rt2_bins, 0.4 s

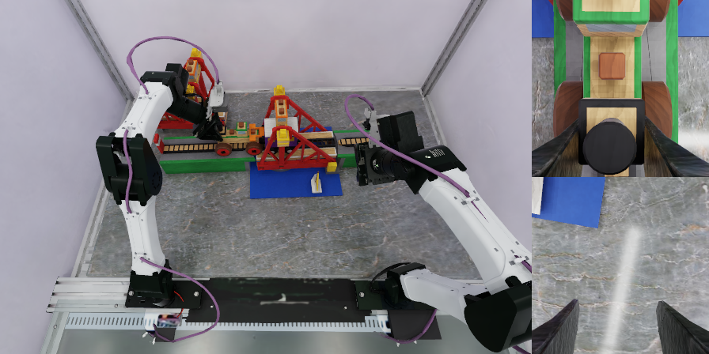R 270 -234 182, 56 10 -82, 17 -98 0, 47. L 441 169 141, 2 -76 -65, -100 -2 -1, 31. Camera -110 4 850, 49 3 -87, 1 -100 -3

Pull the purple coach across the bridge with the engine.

0 128 128 128 128 128 128 115 128 129 129 127 125 127 170
